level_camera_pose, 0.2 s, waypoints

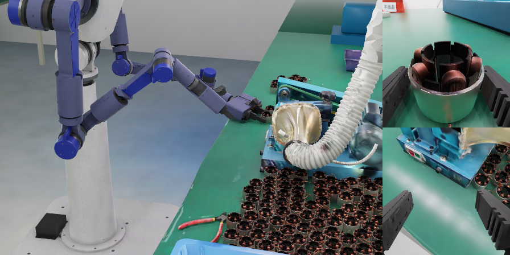R 105 639 1573, 66 70 26, 37 0 -93, 51. L 290 826 1979, 80 21 -56, -58 -1 -82, 52. Base. Camera 842, 0 40 92, 100 0 0
R526660643566570526537500407051 L573707745580521444442499418052 B500500500

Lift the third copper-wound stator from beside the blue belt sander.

R526660643565571527538501407051 L573706744580521444443500418051
